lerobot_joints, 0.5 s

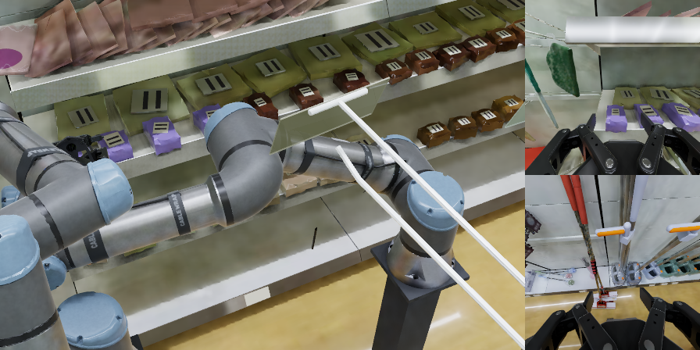R joints -73 -54 -112 -76 81 16, 379 -426 328, 49 -1 -87, -2 -100 0, 87. L joints -186 -154 -32 -248 -19 252, -454 -299 115, -95 0 -31, 0 100 0, 88. Camera 716 -355 1080, -66 30 -69, 41 91 0
{"right_j1.pos": -72.9, "right_j2.pos": -54.1, "right_j3.pos": -111.7, "right_j4.pos": -76.3, "right_j5.pos": 81.4, "right_j6.pos": 15.7, "right_grip.pos": 100, "left_j1.pos": -185.5, "left_j2.pos": -153.8, "left_j3.pos": -31.7, "left_j4.pos": -248.2, "left_j5.pos": -18.9, "left_j6.pos": 252.4, "left_grip.pos": 100}

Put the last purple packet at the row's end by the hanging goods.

{"right_j1.pos": -72.9, "right_j2.pos": -54.1, "right_j3.pos": -111.7, "right_j4.pos": -76.3, "right_j5.pos": 81.4, "right_j6.pos": 15.7, "right_grip.pos": 100, "left_j1.pos": -184.5, "left_j2.pos": -153.3, "left_j3.pos": -31.9, "left_j4.pos": -252.5, "left_j5.pos": -19.5, "left_j6.pos": 256.3, "left_grip.pos": 100}
